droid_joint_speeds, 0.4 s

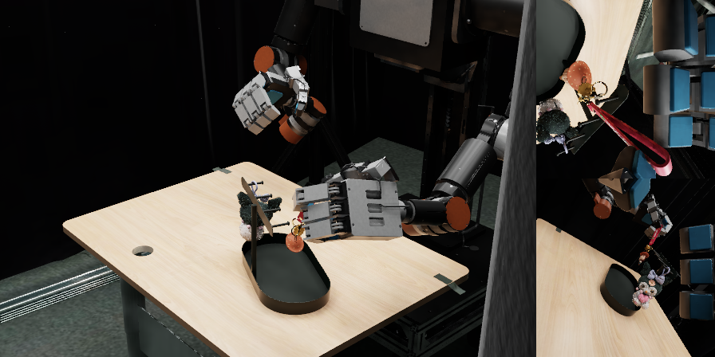R joints 112 -84 -1 66 -96 -88 -6, 351 -104 241, 24 85 -47, -96 28 0, 46, tips -101 -61 139, -107 -122 140, -80 -138 137, -52 -152 133. L joints -119 -88 -104 37 -143 -46 -83, 673 313 264, 6 -86 -51, 98 15 -13, 0, tips -98 74 130, -85 92 119, -48 86 86, -23 101 75. Camera 1582 1262 917, -59 -69 -42, -76 65 0

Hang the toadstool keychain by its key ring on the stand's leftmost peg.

[0.00, 0.00, 0.00, 0.00, 0.00, 0.00, 0.00, 0.65, 0.000, 0.000, 0.000, 0.000, 0.000, 0.000, 0.000, 0.000, 0.000, 0.000, 0.000, 0.000, 0.01, -0.04, 0.00, 0.05, 0.01, 0.04, 0.01, 1.00, 0.000, 0.000, 0.000, 0.000, 0.000, 0.000, 0.000, 0.000, 0.000, 0.000, 0.000, 0.000]
